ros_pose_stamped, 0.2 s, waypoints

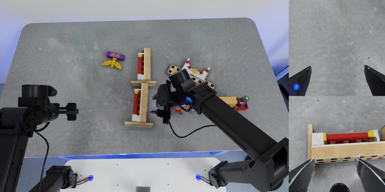R 275 -47 150, 10 65 -75, 99 -14 1, 56. L 241 298 197, 43 -1 -90, -2 -100 0, 74. Camera 5 -8 847, 41 0 -91, -1 -100 0
right_pose: {position: {x: 0.2746, y: -0.0468, z: 0.1501}, orientation: {x: -0.705, y: -0.616, z: -0.268, w: 0.227}}
right_gripper: {position: 0.0556}
left_pose: {position: {x: 0.2411, y: 0.2984, z: 0.1972}, orientation: {x: 0.976, y: -0.011, z: 0.218, w: 0.001}}
left_gripper: {position: 0.0742}

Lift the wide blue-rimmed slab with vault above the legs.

right_pose: {position: {x: 0.2987, y: -0.0603, z: 0.1471}, orientation: {x: -0.722, y: -0.603, z: -0.265, w: 0.214}}
right_gripper: {position: 0.0530}
left_pose: {position: {x: 0.2411, y: 0.2985, z: 0.1973}, orientation: {x: 0.976, y: -0.011, z: 0.218, w: 0.001}}
left_gripper: {position: 0.0749}
